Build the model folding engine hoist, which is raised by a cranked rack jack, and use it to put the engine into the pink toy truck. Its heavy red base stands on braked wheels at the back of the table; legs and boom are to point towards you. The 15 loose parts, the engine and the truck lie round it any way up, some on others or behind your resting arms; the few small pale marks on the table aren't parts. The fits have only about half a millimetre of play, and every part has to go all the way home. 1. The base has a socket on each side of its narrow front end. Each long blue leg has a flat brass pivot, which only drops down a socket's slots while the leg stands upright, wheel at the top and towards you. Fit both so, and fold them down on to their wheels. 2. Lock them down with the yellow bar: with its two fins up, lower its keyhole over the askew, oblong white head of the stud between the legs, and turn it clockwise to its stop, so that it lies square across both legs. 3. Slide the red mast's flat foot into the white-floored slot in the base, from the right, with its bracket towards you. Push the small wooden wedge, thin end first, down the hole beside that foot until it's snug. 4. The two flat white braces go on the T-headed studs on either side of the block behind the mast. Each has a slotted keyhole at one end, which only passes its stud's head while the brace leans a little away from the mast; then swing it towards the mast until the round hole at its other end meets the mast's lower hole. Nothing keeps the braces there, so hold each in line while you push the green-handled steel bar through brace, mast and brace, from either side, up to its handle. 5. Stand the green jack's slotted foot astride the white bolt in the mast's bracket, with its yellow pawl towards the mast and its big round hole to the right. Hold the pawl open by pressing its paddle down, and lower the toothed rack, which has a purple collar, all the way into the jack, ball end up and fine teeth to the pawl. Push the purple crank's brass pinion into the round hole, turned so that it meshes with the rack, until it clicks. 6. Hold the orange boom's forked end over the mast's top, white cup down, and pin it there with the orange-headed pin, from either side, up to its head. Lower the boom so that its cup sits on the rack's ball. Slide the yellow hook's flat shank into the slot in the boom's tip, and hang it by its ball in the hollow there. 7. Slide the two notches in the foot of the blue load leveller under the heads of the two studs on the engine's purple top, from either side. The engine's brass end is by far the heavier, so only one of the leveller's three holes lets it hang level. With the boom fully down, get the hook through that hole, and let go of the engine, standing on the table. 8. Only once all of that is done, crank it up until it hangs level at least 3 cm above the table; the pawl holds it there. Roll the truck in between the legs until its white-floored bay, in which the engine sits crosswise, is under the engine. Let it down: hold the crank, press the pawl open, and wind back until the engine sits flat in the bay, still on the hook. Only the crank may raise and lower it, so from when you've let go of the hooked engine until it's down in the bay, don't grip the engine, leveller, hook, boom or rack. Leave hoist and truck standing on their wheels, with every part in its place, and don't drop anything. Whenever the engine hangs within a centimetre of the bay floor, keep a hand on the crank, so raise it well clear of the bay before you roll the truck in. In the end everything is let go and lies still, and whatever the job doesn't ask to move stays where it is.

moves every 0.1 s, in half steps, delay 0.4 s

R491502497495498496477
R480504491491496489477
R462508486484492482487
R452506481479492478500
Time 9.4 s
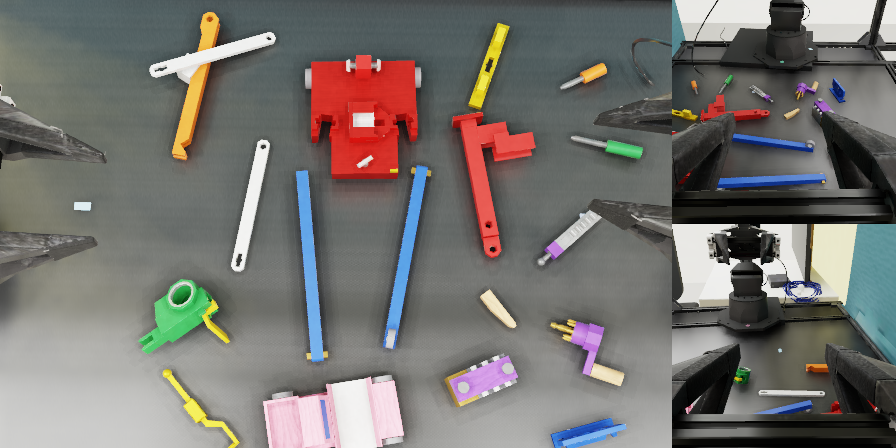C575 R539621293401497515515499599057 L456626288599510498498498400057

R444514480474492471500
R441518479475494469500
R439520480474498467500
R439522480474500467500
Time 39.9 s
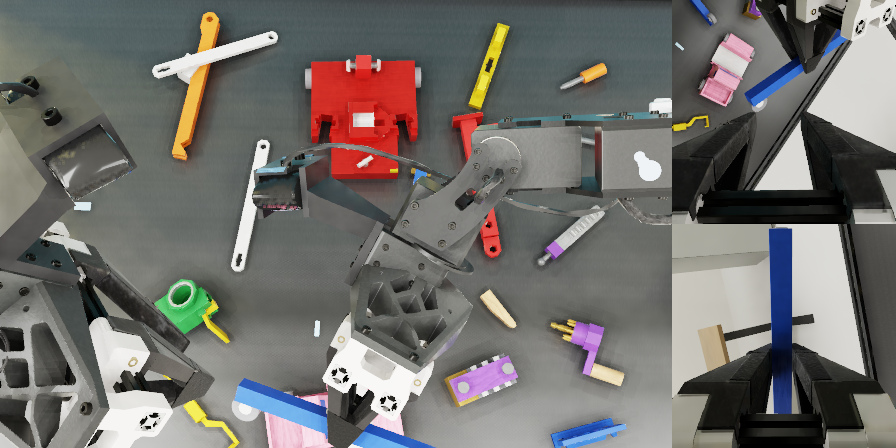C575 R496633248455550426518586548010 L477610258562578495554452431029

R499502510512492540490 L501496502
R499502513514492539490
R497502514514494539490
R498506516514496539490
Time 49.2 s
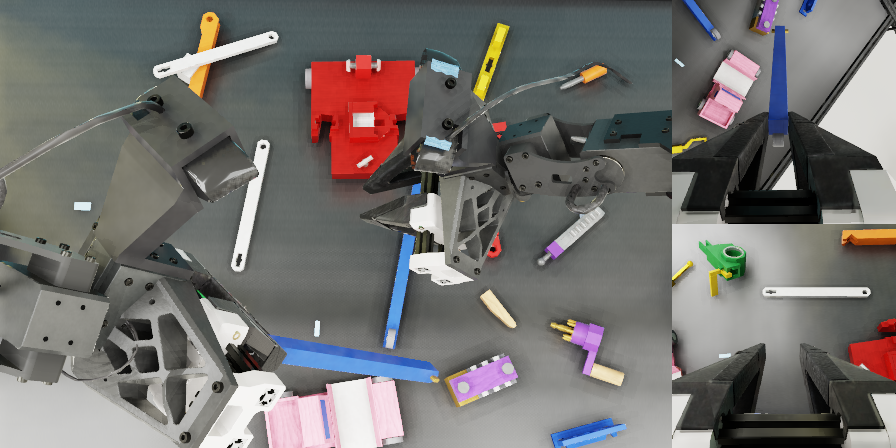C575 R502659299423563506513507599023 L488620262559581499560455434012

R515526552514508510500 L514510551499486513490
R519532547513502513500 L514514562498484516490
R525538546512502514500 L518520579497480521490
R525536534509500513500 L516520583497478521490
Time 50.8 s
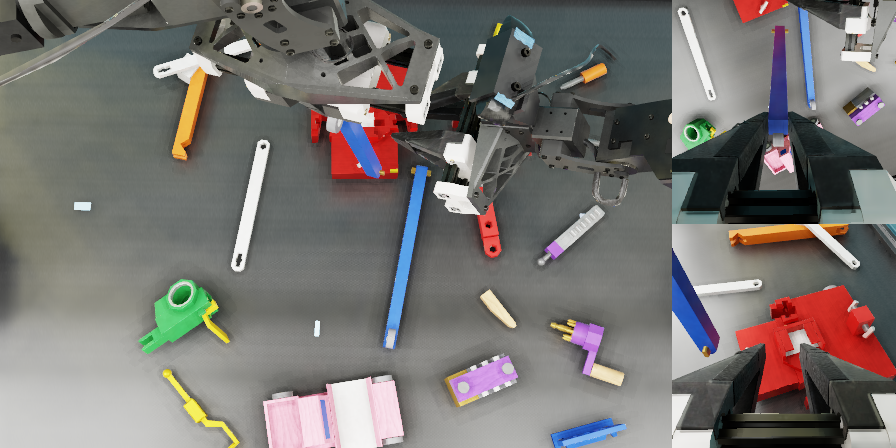C575 R510674322415546528531499595023 L497632309516599507594487470012

L485508543492490510490
L486506533494492509490
L488506525494494506490
L489508519495496503490
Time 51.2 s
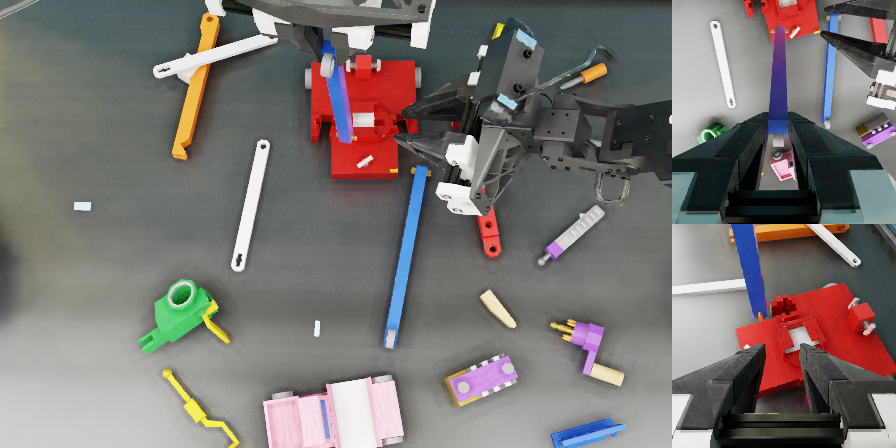C575 R511674322415546527531500595023 L495636321506600501598495479012

L491510515497496502490
L491510515497496502490
L490512514498496504490
L488512515498496504490
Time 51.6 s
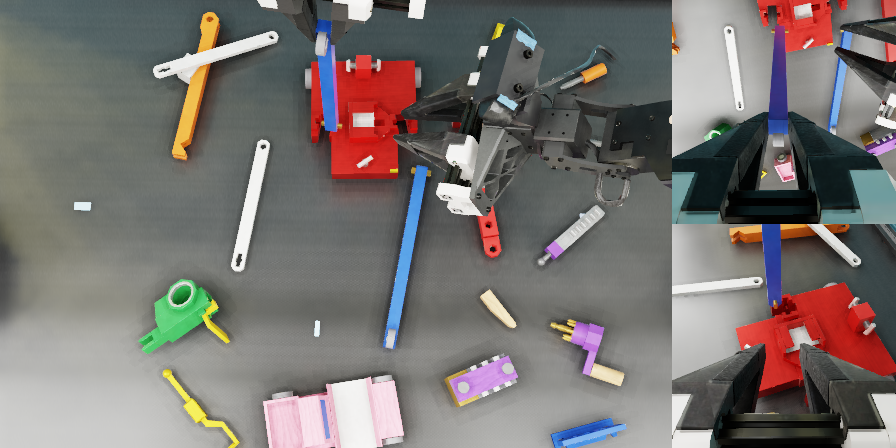C575 R511674322415546527530500595023 L494638326501600498598498483012

L489508512
L488508508
L489506505
L489504505
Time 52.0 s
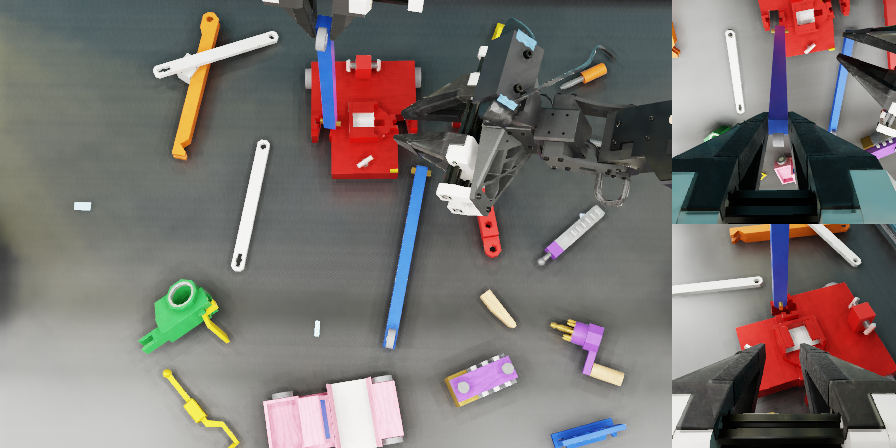C575 R511674322415546527530500595023 L494639327501600497599499484012

L491504504
L489502505
L489500505
L492498503
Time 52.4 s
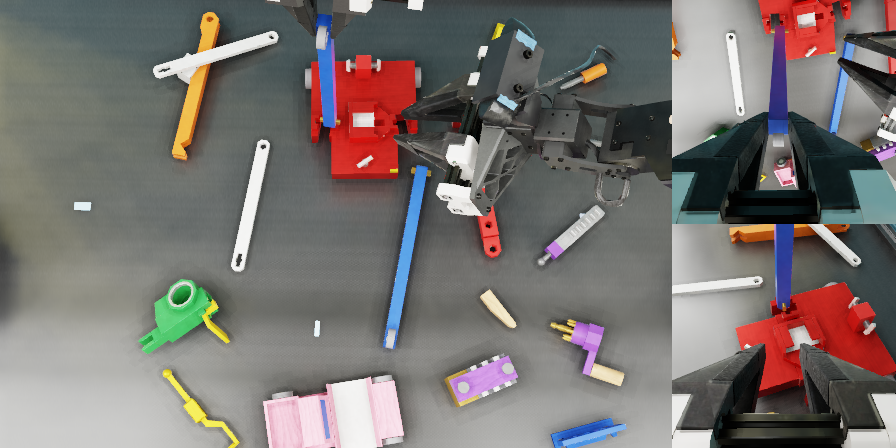C575 R511674322415546527530500595023 L494640328501600497599499484012

L496496501
L499494498
L499492498
L499496498
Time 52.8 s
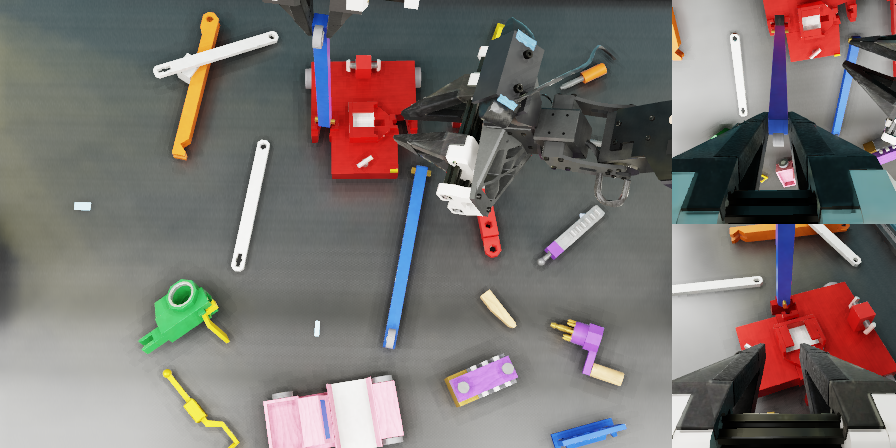C575 R511674322415546527530500595023 L493641329499600497599500485012

L500494500
L499494498
L500494500
hold
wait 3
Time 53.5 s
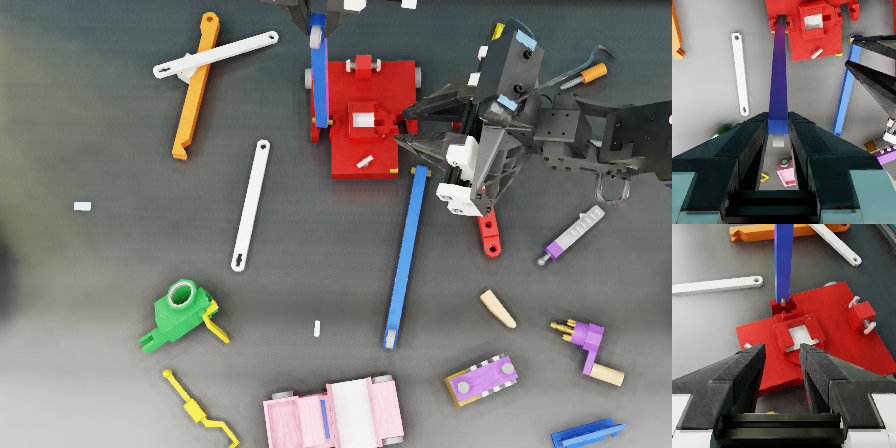C575 R511674322415546527530500595023 L492641329499600497599500485012

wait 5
L503500498502500499490
L503502498506500498490
hold
L502504496
L502504492
L500504493
L499504496
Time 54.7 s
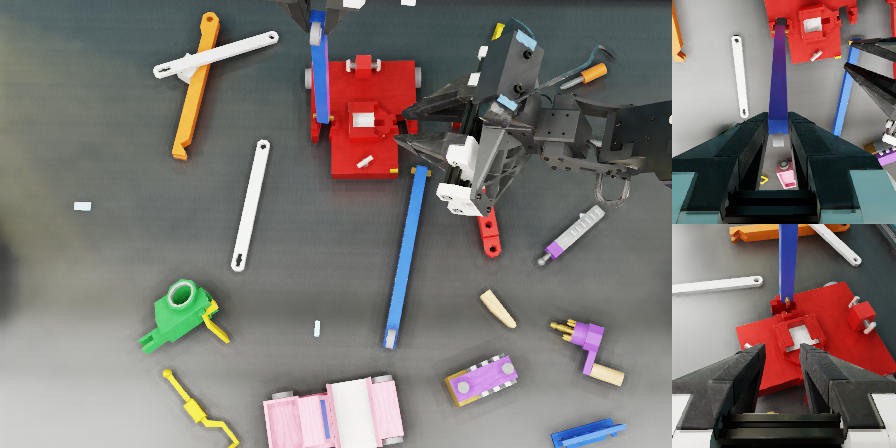C575 R511674322415546527530500595023 L493640329500600498599500485012

hold
hold
hold
hold
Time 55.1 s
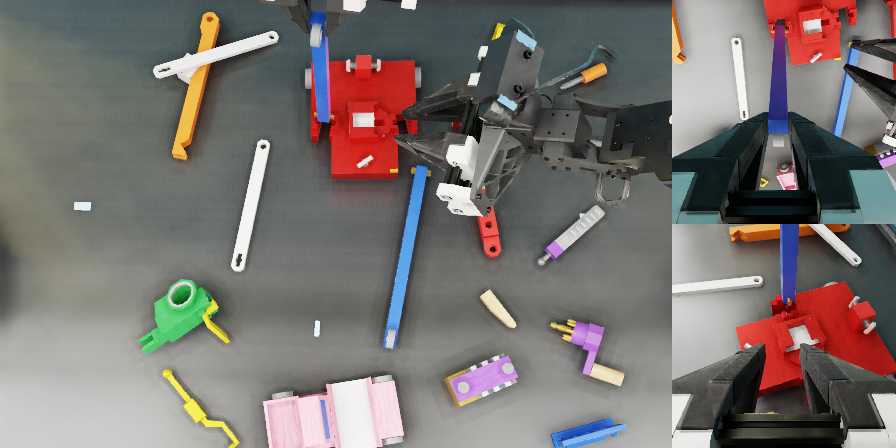C575 R511674322415546527530500595023 L493641329500600499599500485012

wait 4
L501502502
L501506502
L500506500
L500506500
L500506500
L502504499
L500502500
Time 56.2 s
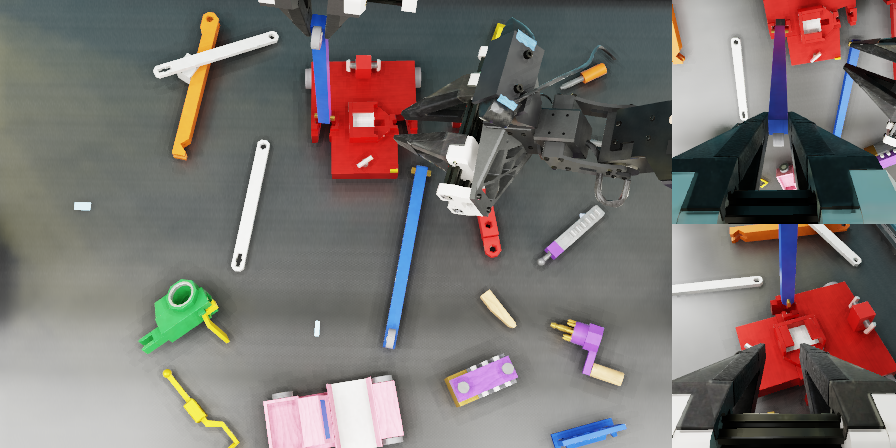C575 R511674322415546527530500595023 L493641329500600499599500485012

L500502500
L500502500
L500502500
L500502500
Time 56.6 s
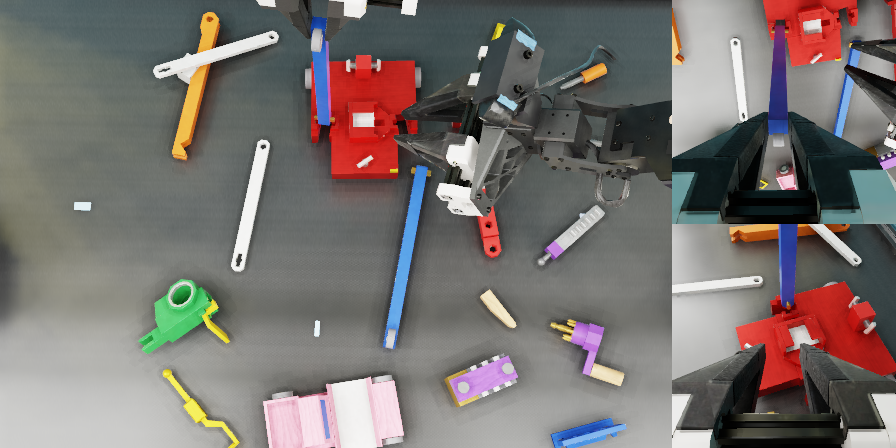C575 R511674322415546527530500595023 L493642329500600499599500485012

L500502500
L500502500
L498502501
L500504500
hold
L502504499
L500504500
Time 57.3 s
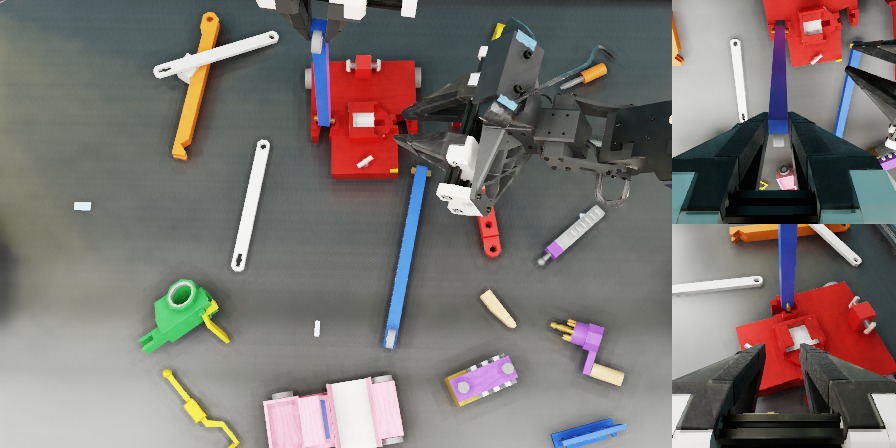C575 R511674322415546527530500595023 L493643329500600499599500485011

L501504502
L501506502
L501504502
L501506502
L500506500
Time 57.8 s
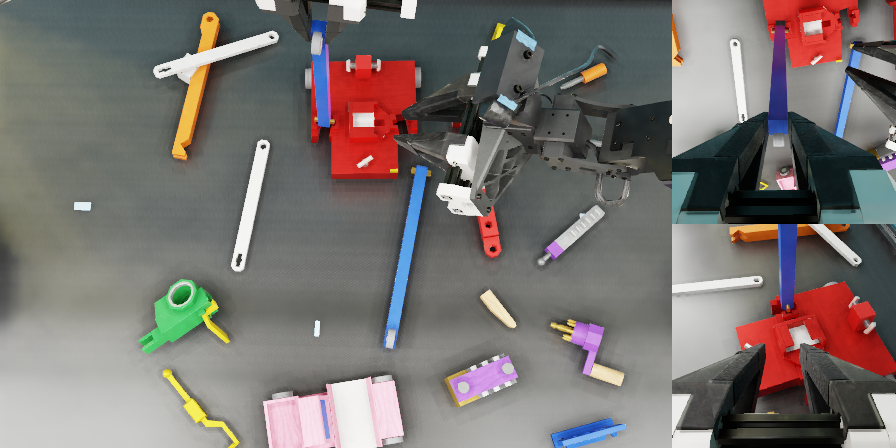C575 R511674322415546527530500595023 L493643329500600499599500485011

L500510500
L501510502
L501506502
hold
L501506502
L500506500
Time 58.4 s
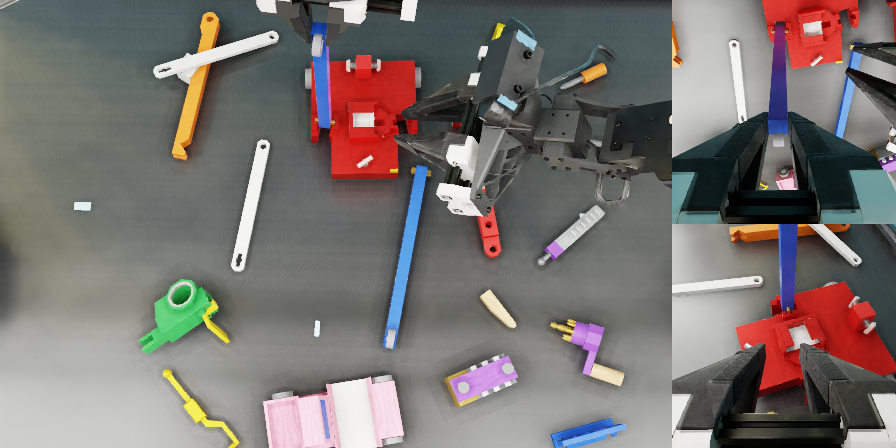C575 R511674322415546527530500595023 L493644329500600499599500485011

L499506503
hold
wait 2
L499508503
L501512502
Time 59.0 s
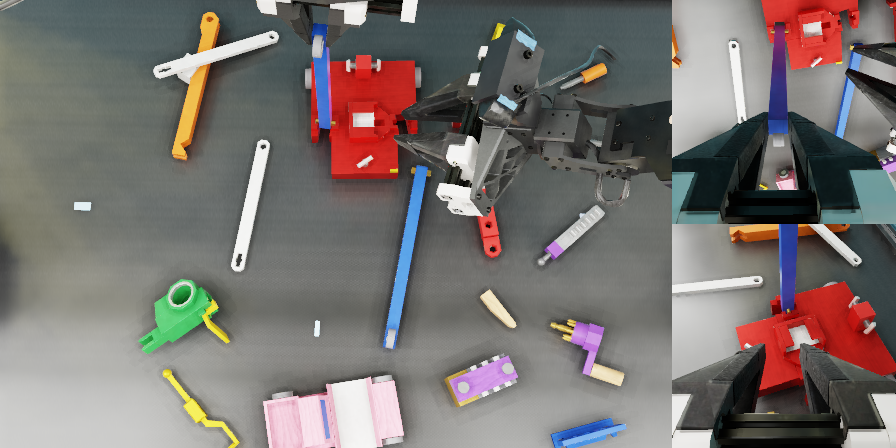C575 R511674322415546527530500595023 L493644329500600499599500485012

L499514503
L499514503
L501512504
L499506503
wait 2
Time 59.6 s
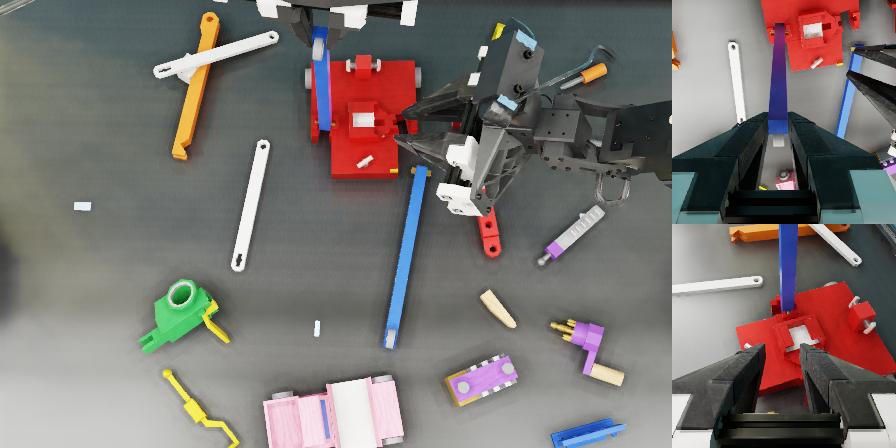C575 R511674322415546527530500595023 L493646329500600499599500485012

L499504503
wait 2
L499500491504498499506
L497500481509498499500
L495504463521500499500
L493504452528502499500
L492508441534502497500
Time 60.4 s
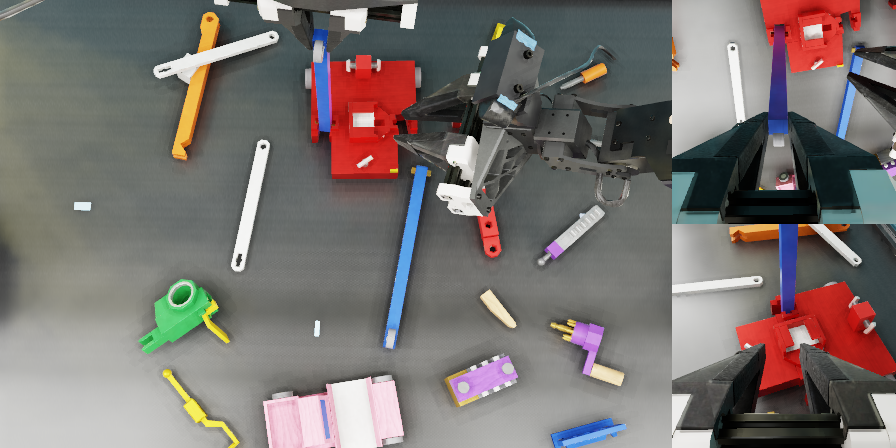C575 R511674322415546527530500595023 L493647329500600500599500485012

L490512433537502495500
L490520430537502495500
L490522430536502496500
L488530434534502497500
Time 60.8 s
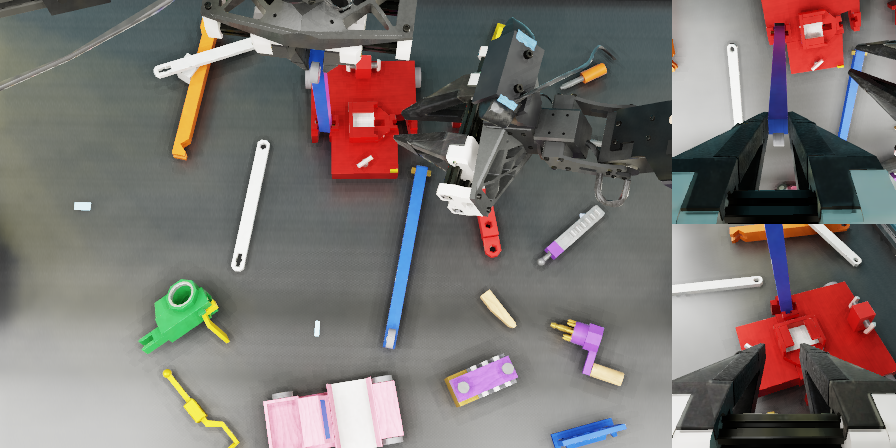C575 R511674322415546527530500595023 L492647323502599512599500486012

L489532436534502497500
L489538440531502496500
L492540443529502498500
L493546445526504500500
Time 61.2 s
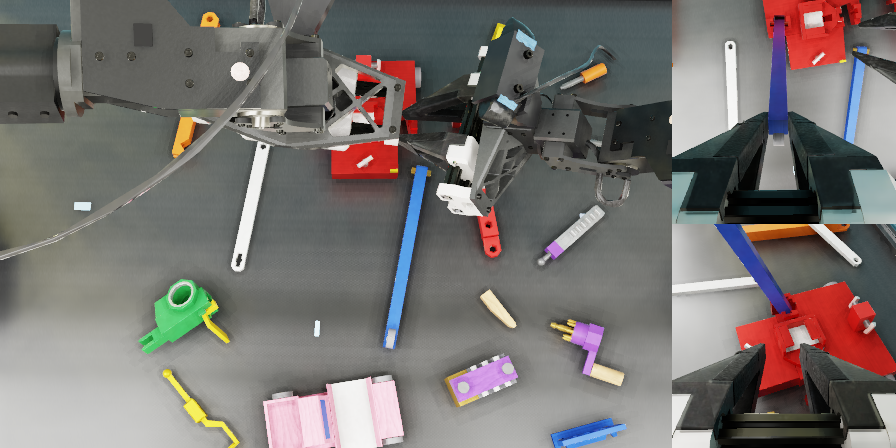C575 R511674322415546527530500595023 L490650312505594533599499487012

L492554443524504501500
L493562445524504501500
L494566447522504500500
L494570454520504501500
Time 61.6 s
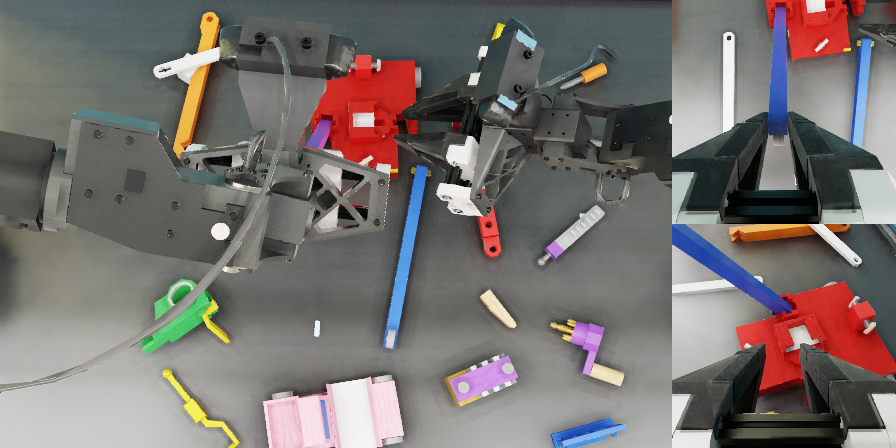C575 R511674322415546527530500595023 L488656302508587549599498487012

L494572458518504502500
L493576464517502503500
L494578468516502502500
L495574477514502503500
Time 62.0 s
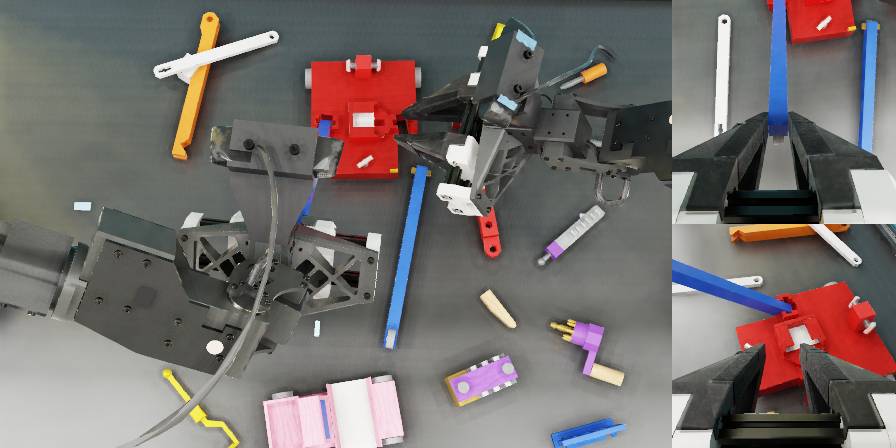C575 R511674322415546527530500595023 L487665294510580560599497487012

L495566484509502503500
L493550490508502505500
L494544494507502503500
L495540496507500503500
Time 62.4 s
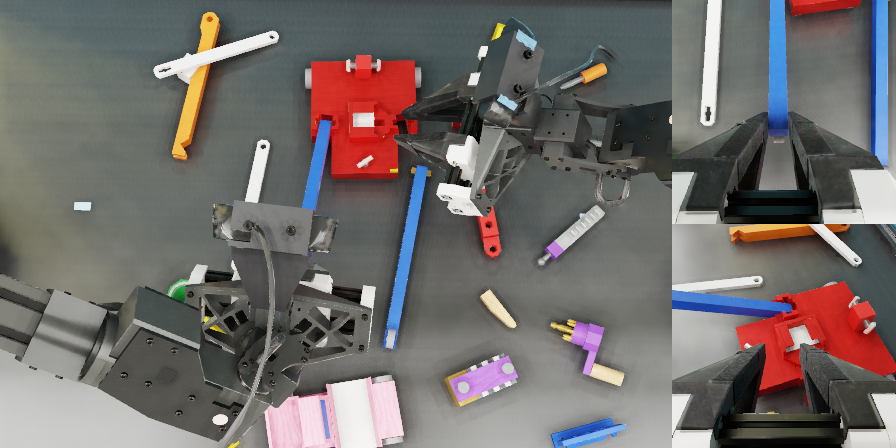C575 R511674322415546527530500595023 L487676288511574566599497486012

L495538496505502504500
L496528501
L496524501
L496526501
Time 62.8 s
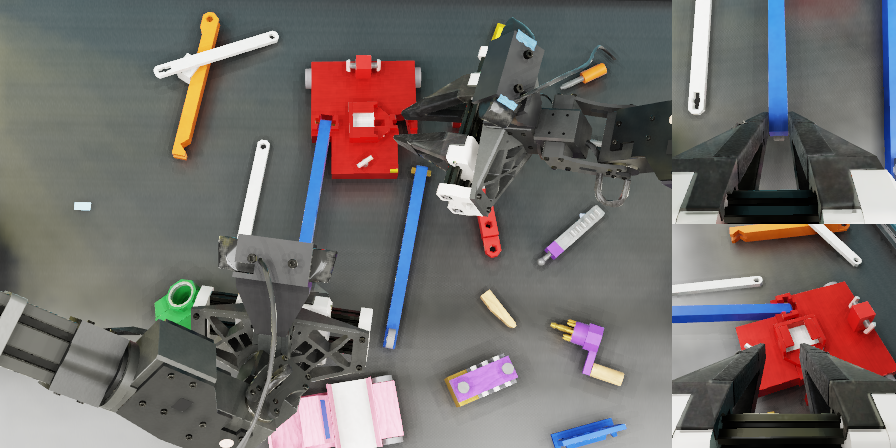C575 R511674322415546527530500595023 L487683286512573568599497485012

L494526502
L494522502
L496522501
L494524502
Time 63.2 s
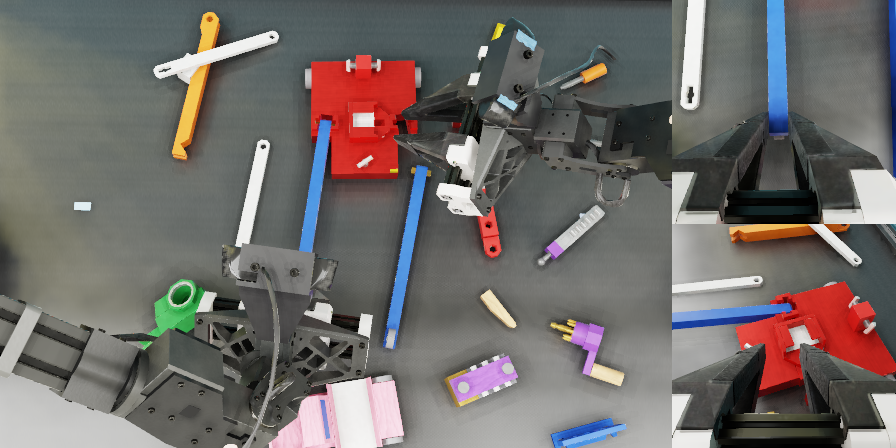C575 R511674322415546527530500595023 L487687285512573568599498485012

L494520502
L492516503
L494512502
L496510501
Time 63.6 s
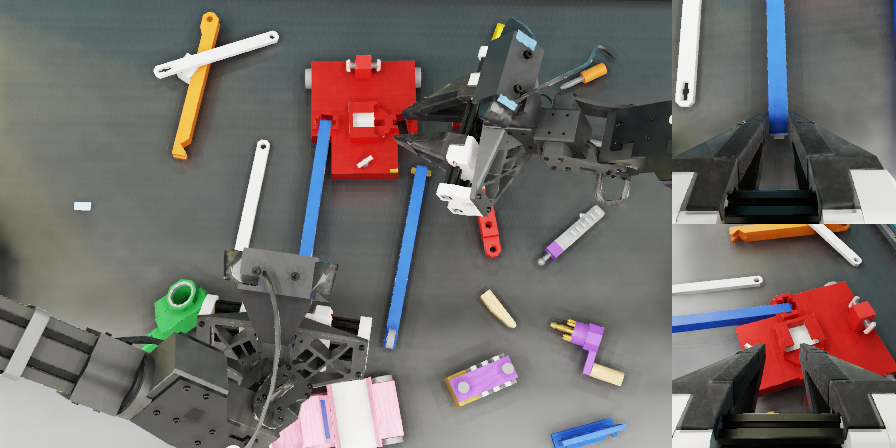C575 R511674322415546527530500595023 L487689285512573568599498485012

L495508503
L497504502
hold
L497504502
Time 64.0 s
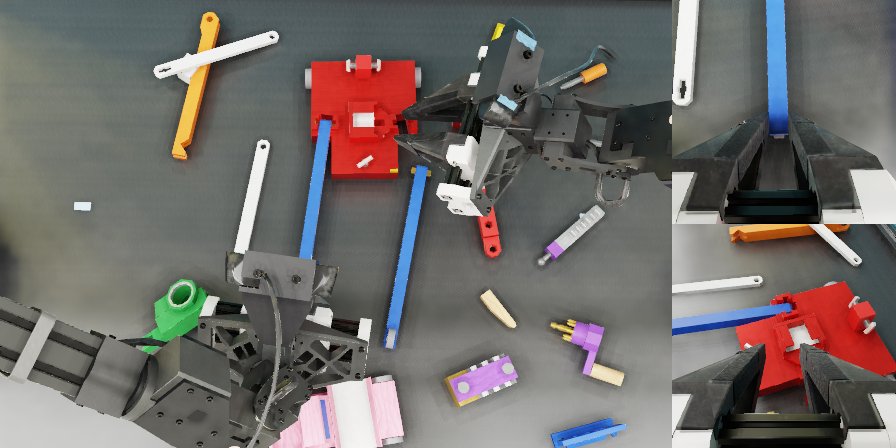C575 R511674322415546527530500595023 L487691285512572568599498485012

hold
hold
L498500501500498500514
L498502501500498500511
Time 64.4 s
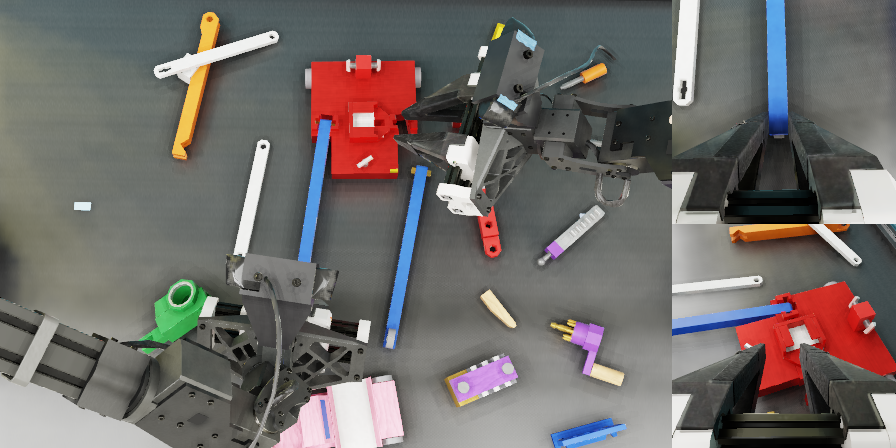C575 R511674322415546527530500595023 L486691285512572569599499484012

L500500500500500500507
hold
hold
hold
hold
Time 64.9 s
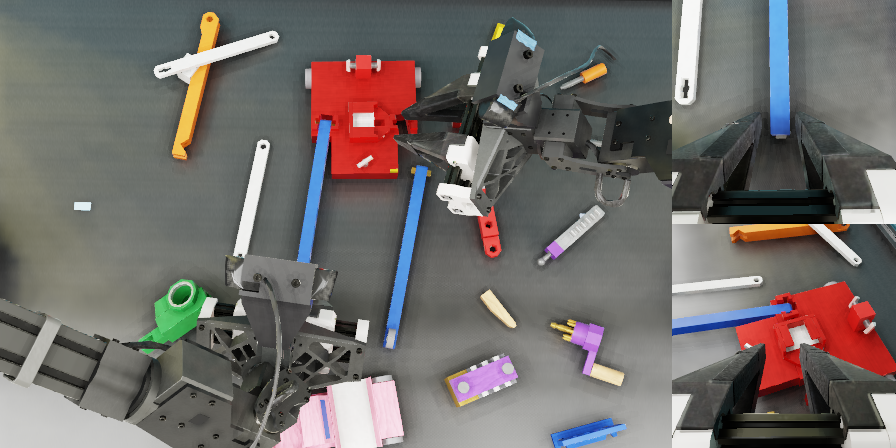C575 R511674322415546527530500595023 L486692285511571569599500485022

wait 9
R502498511504496502500 L500484486500500500512
R505498523510494505500 L498472475500498500512
R511498538517490508500 L499460462497498499507
R518504546521486510500 L505452456493500497500
R531508544521478515500 L513460468488498500500
R541512540520472516500 L518470484485496503500
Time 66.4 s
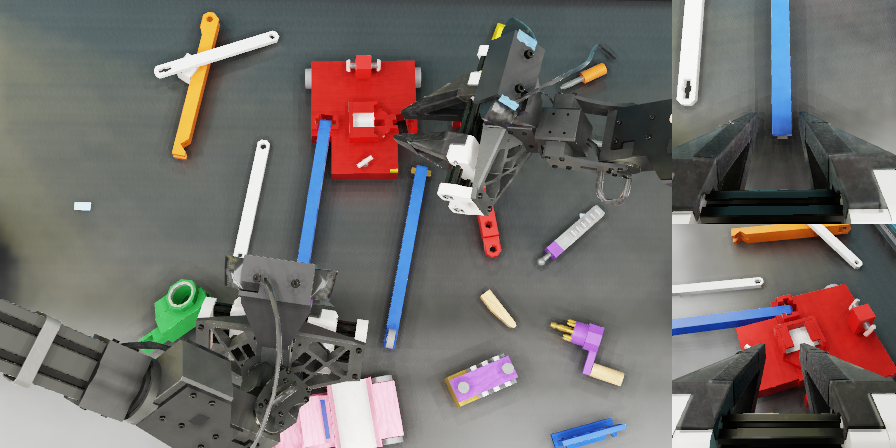C575 R511674323414544527529499596023 L485691285510571570599501485030

R554516524512468518500 L529480498480492506500
R560518508508466519500 L538482506474490508500
R567514492500464522500 L551484519464490507500
R572514482493464522500 L557492525458492508500
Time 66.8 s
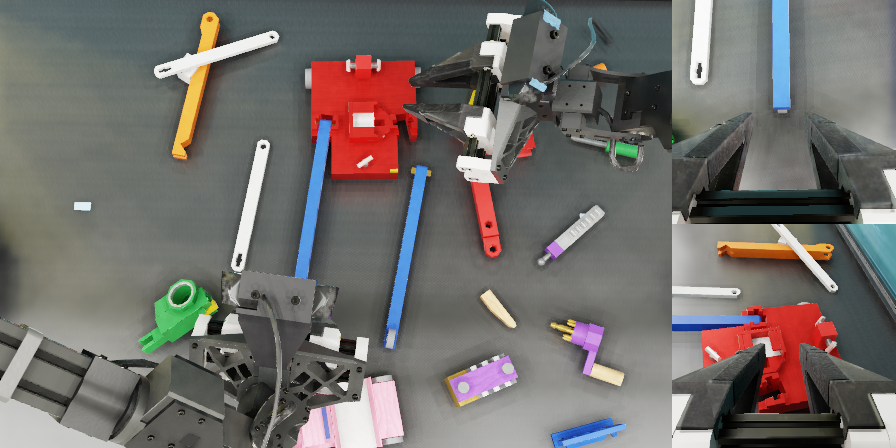C575 R514673331409534523520488597023 L485686280508573567599502486033

R575508475488468525500 L565498529455494508500
R577502471485468524500 L566504531454496506500
R574500471482472524500 L567506533453498505500
R567500478481478522500 L562506529455500501500
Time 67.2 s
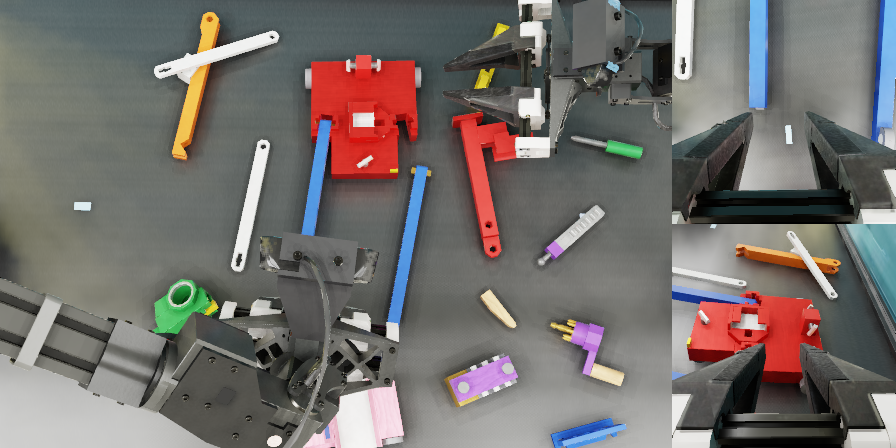C575 R524675334402521506502485599023 L491684281501584554599506488033

R543498486487486516500 L545502521468500499500
R531502492490490511500 L541498516473500496500
R525506498493492507500 L538500514475502495500
R522506500493494507500 L536498512477504494500
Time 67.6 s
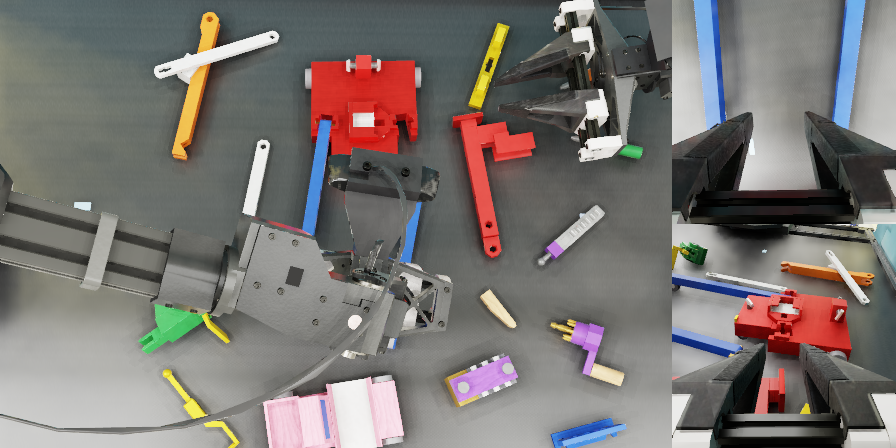C575 R537676331401507487487493599023 L501684286495595530599509486033

R519506504493498507500 L533498517480500494500
R513504501495498503500 L527498511488500496500
R507504496 L523496506490500495500
R503502498 L522496507490502495500
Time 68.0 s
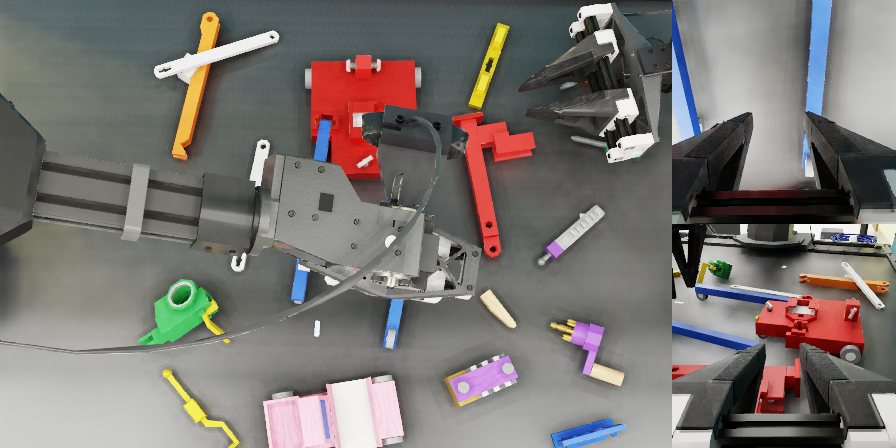C575 R543676330402499481481498598023 L506685289496599514598507483033

L523496509490502495500
L522494512488500493500
R502502496 L520496513490500495500
R502502499 L519494507492500495500
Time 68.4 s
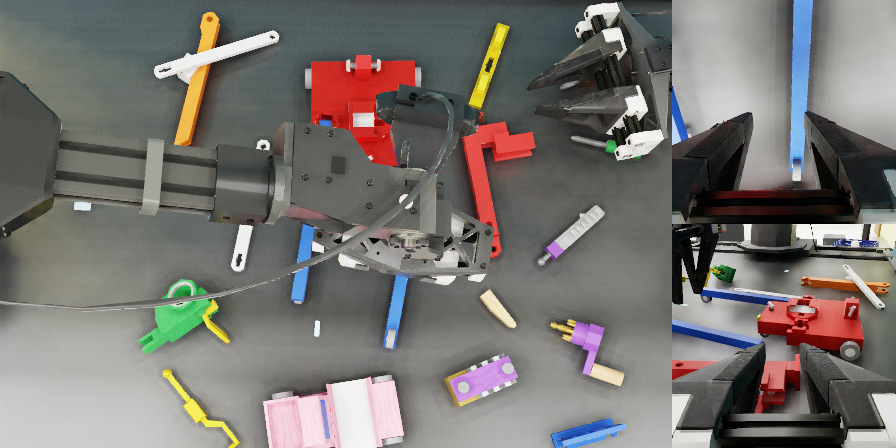C575 R545676330402497480480499598023 L509685291497600507598504481033

L515496505495498496500
L510496501
L510496501
L510494501
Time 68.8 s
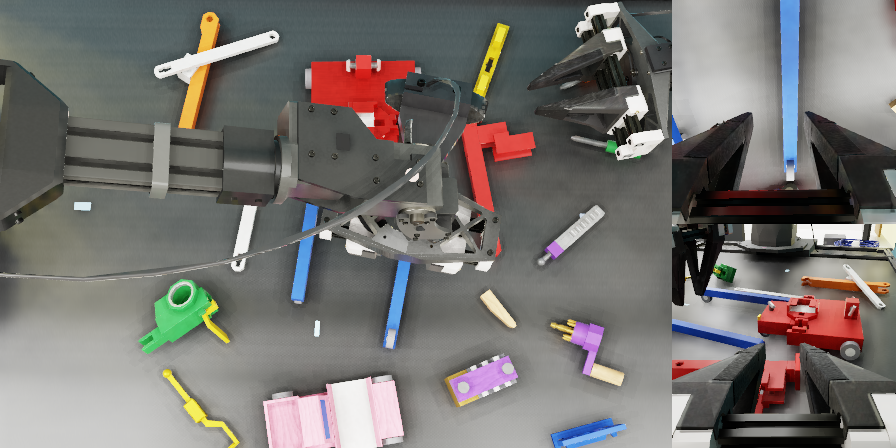C575 R545676330402497479479499598023 L511685293498600502598502480033

L508494502
L508498502
L504498502
L504498499
hold
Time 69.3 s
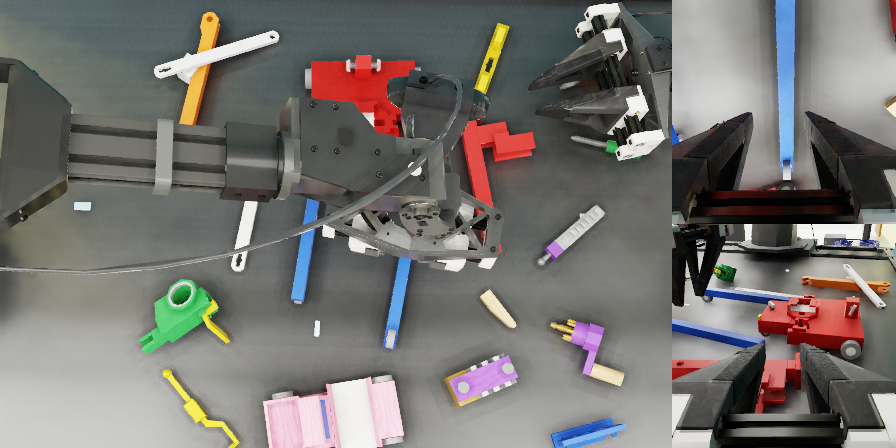C575 R545677330402497479479499598023 L512685293499600500598501480033

hold
hold
hold
L501518502
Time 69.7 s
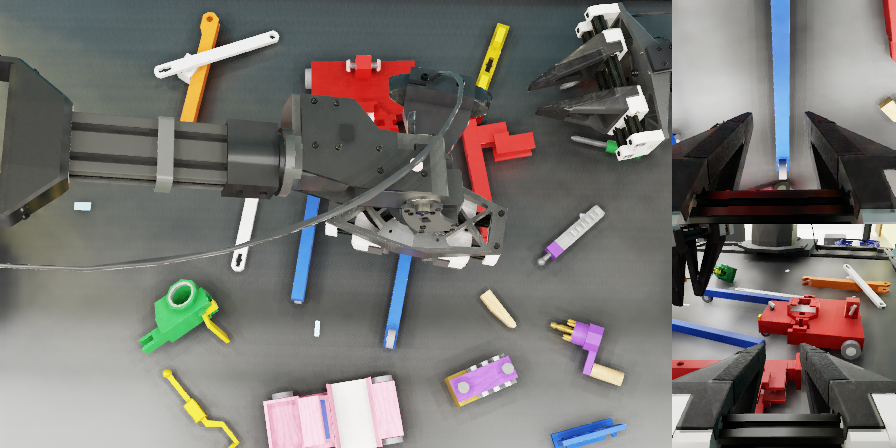C575 R545677330402497479479500598023 L513684293500600500598500481033

L504532502501502502500
L501530502
L498528501
L499524503
L498524501
L496524501
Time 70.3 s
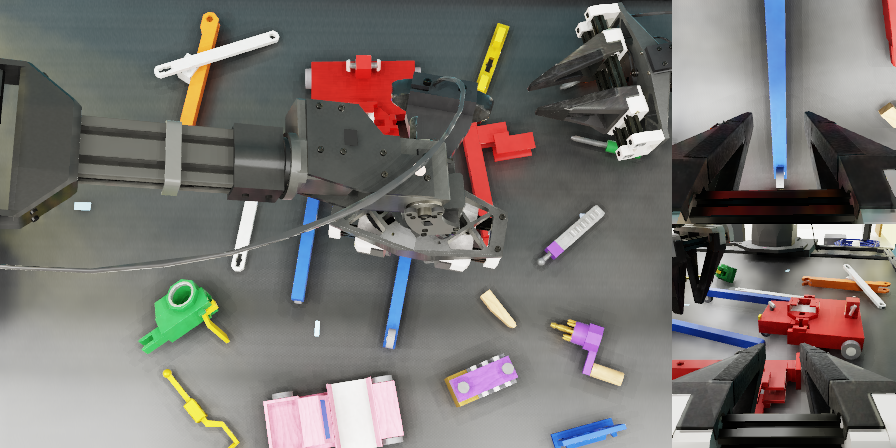C575 R545677330402497479479500598023 L513688293499600500598500480033

L491518501
L491518501
L491522501
L489524502
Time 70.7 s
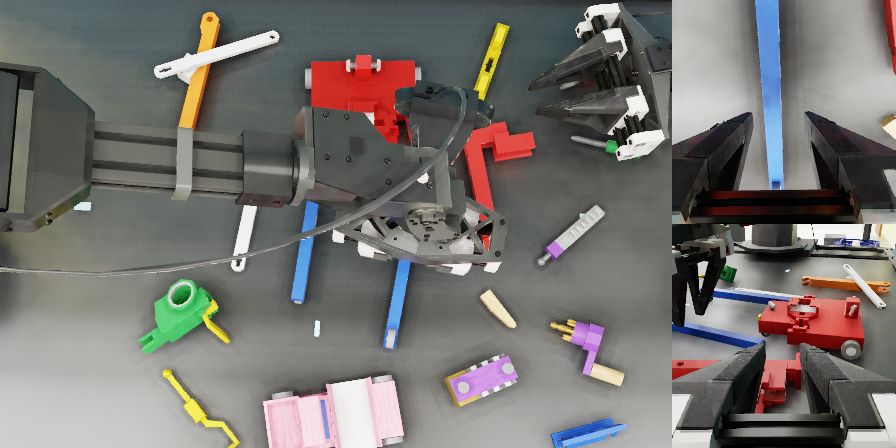C575 R545677330402497479479500598023 L514691293500600500598500480033

L489522502
L490518499
L490514499
L489512502
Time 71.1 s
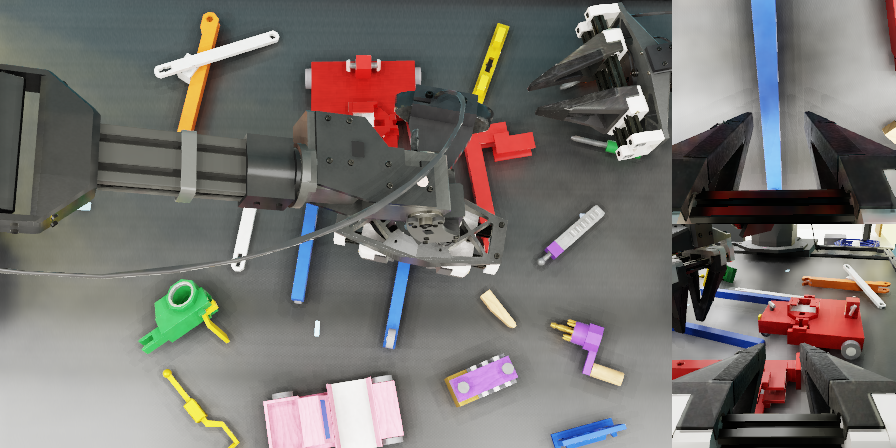C575 R545677330402497479479500598023 L515693293501600500598499480033

L488508500
L489508502
L491506501
L494504502
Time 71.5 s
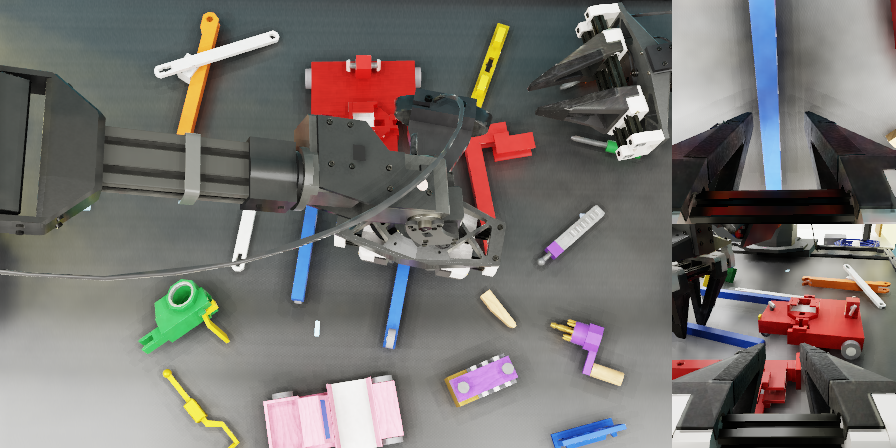C575 R545677330402497479479500598023 L515695293501600500598499480033

L496504501
hold
hold
hold
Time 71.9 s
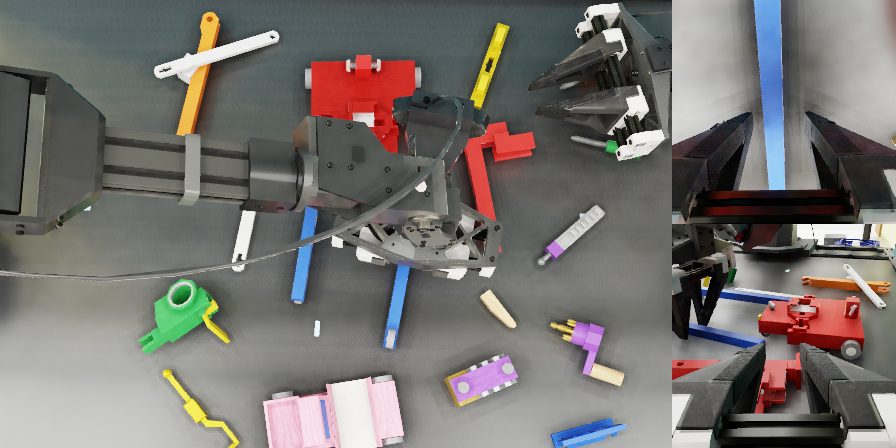C575 R545677330402497479479500598023 L514696293500600500598500480033

hold
L497500499500500500467
L500498500500500500467
L500498500500500500480
L501498502500500500490
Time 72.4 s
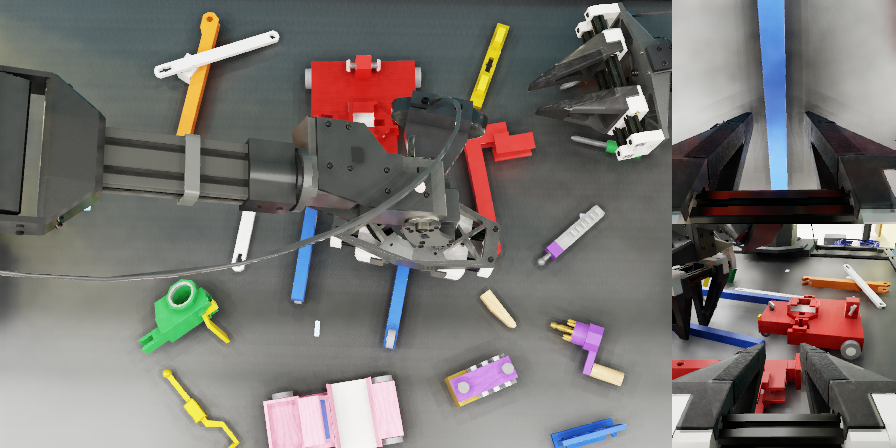C575 R545677330402497479479500598023 L513696293499600500598501480033

L502498499499500498490
L503498501499500498490
hold
hold
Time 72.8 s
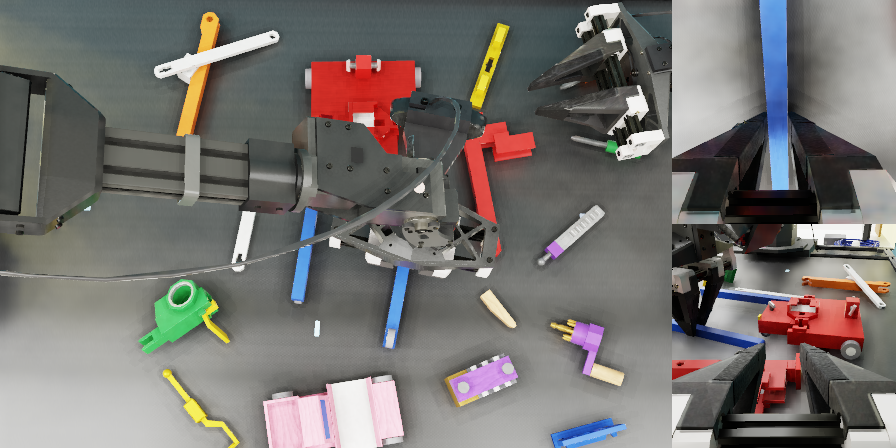C575 R545677330402497479479500598023 L513696293499600500598501480011

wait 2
R500500500500500500505 L502476499
R500500500498500501505 L502454499
L498442494504512499490
L505430492508522495490
L501442487511534495490
L500452481512542497490
L496462476514546500490
L494466476516546502490
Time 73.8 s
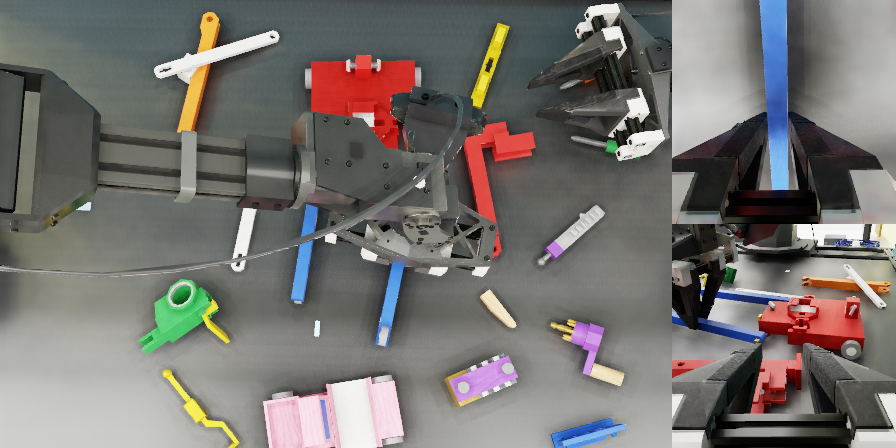C575 R545677330402497479479500598027 L512693294496600501597504476012

L490468478516546502490
L491468479514546503490
L492466481514546503490
L491466482514546503490
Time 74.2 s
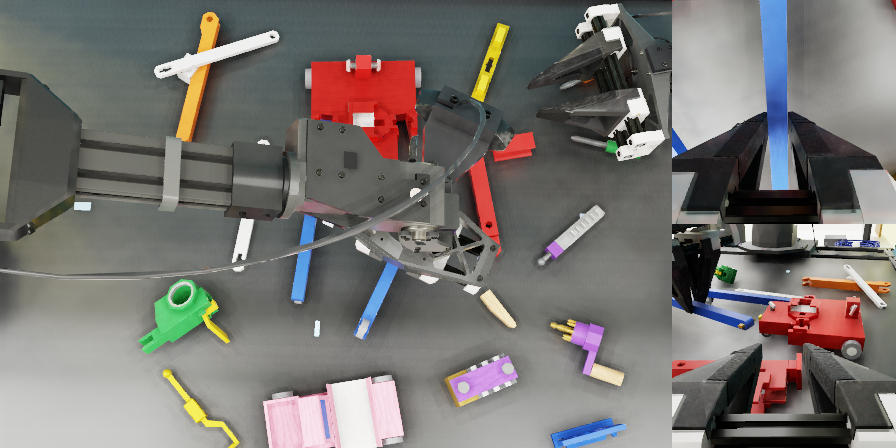C575 R545677330402496479479500598027 L511688293497600508588507454012

L491468482517544503490
L492466481517544503490
L494468480515544505490
L492466481515544505490
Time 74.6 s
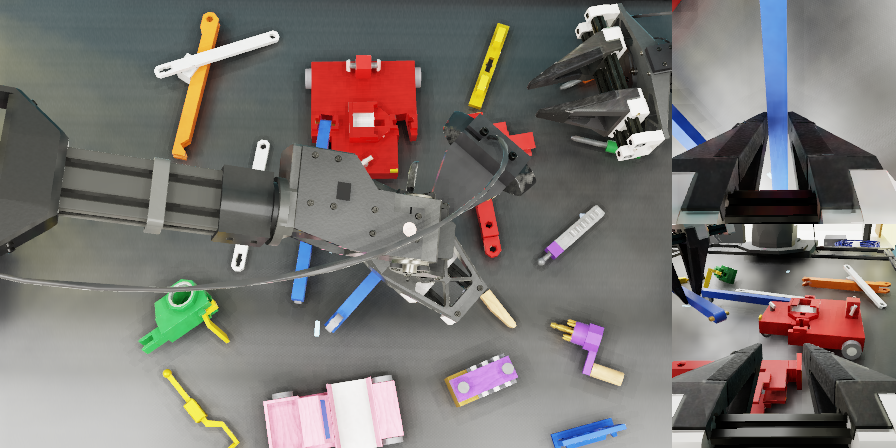C575 R545677330402496479479500598027 L509686291496599516572514432012

L494466483516544506490
L494466483516544506490
R491504501500502493500 L492466481514544507490
R482508505498502487500 L494466483516544506490
